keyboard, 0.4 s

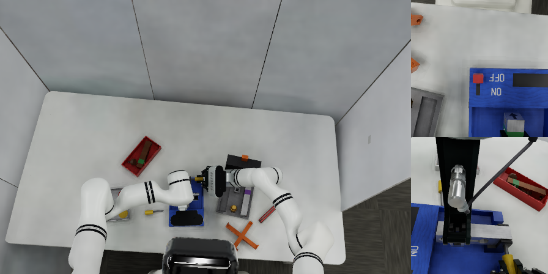R -14 1264 339, -62 76 19, -1 -25 97, 15. L -66 1261 268, 0 99 11, -100 0 0, 22. Camera 1323, 0 93 37, 100 0 0

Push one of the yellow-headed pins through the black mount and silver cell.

R> a8 x5 L> x5
